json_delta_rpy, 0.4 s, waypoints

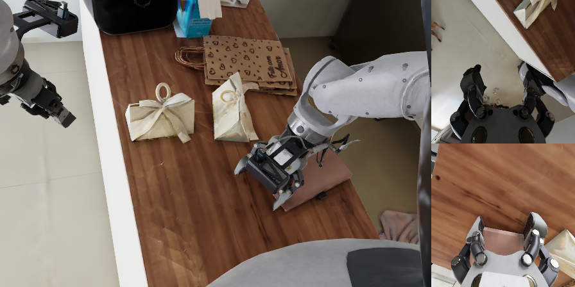R 368 -72 14, -30 41 -86, 80 60 0, 90. L 440 297 170, 31 -21 -93, -57 -82 0, 86. Camera -1 194 704, 55 -23 -80, -14 -97 19

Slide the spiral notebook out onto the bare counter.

{"right": {"position": {"x": 3.0, "y": -39.9, "z": -1.2}, "rotation": {"roll": 0.1, "pitch": -0.1, "yaw": 9.2}, "grip": 0.75}, "left": {"position": {"x": 0.3, "y": 1.1, "z": -0.3}, "rotation": {"roll": -0.2, "pitch": -0.2, "yaw": -0.3}, "grip": 0.72}}
